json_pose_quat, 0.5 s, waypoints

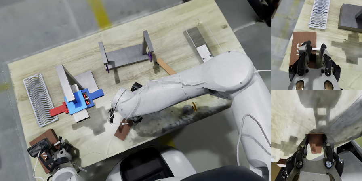R 344 -49 13, -1 -1 -100, -80 -60 1, 49. L 362 275 58, 78 16 -60, 20 -98 0, 31. Camera 219 -15 908, 24 -11 -96, -40 -91 0
{"right": {"position": [0.344, -0.049, 0.013], "rotation": [0.005, 0.893, -0.450, 0.000], "gripper": 0.049}, "left": {"position": [0.362, 0.275, 0.058], "rotation": [0.045, -0.890, -0.091, -0.443], "gripper": 0.031}}

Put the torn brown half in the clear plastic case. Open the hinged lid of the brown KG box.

{"right": {"position": [0.344, -0.050, 0.026], "rotation": [0.005, 0.893, -0.450, 0.001], "gripper": 0.005}, "left": {"position": [0.362, 0.276, 0.060], "rotation": [0.033, -0.890, -0.095, -0.444], "gripper": 0.000}}
